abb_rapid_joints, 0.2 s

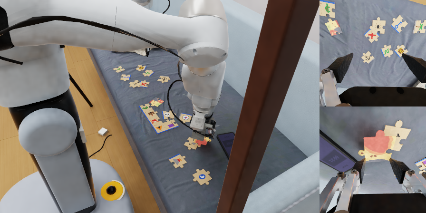R joints 16 75 -110 65 -71 18 -4, 532 -59 42, 23 24 -94, -70 71 0, 50. L joints -46 -52 138 -75 27 -35 7, 464 435 181, 0 0 -100, -19 98 0, 97. Camera 81 -682 823, 30 70 -64, 92 -40 -1
T_ROB_R: MoveAbsJ [16.1,75.1,-109.6,64.6,-71.1,18.4,-4.0], vmax, fine, tool0;
T_ROB_R: g_MoveTo 49.9;
T_ROB_L: MoveAbsJ [-45.8,-52.0,137.7,-75.3,27.1,-34.7,7.2], vmax, fine, tool0;
T_ROB_L: g_MoveTo 97.4;

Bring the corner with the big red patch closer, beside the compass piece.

T_ROB_R: MoveAbsJ [16.0,79.4,-111.3,61.1,-76.5,18.5,2.3], vmax, fine, tool0;
T_ROB_R: g_MoveTo 39.2;
